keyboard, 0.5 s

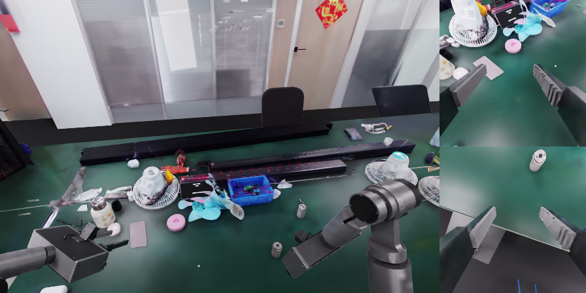R 205 569 288, -10 98 20, 89 0 46, 54. L -303 549 356, 35 67 66, 88 0 -47, 59. Base. Head 0 34. Camera 758, 0 55 83, 100 1 0

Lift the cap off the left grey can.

L> x1 B 25 0 -0.3
